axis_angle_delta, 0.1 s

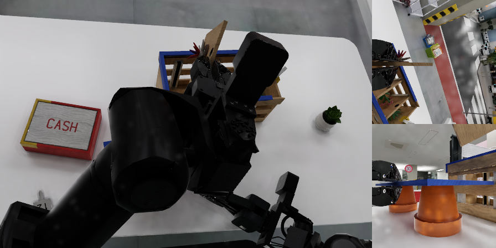R 337 55 75, 59 81 0, 0 0 -100, 6. L 487 52 288, 87 -20 -44, -30 -94 -18, 7. Camera 151 209 735, 43 -20 -88, -10 -98 17

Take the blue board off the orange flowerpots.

right position: 0.0 0.0 0.0; gripper: 0.0
left position: 3.1 1.1 -0.7; rotation: -0.26 0.76 0.60 19.6; gripper: 0.0
